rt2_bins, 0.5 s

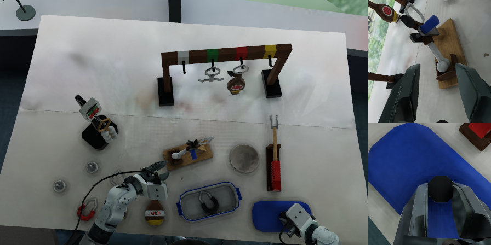R 206 -292 32, 45 47 -76, 74 -68 1, 24. L 317 90 114, 60 -68 -43, -67 -14 -73, 36. Camera 73 27 1132, 37 1 -93, 6 -100 1

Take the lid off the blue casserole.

0 128 129 126 128 128 128 116 136 107 130 189 102 98 146
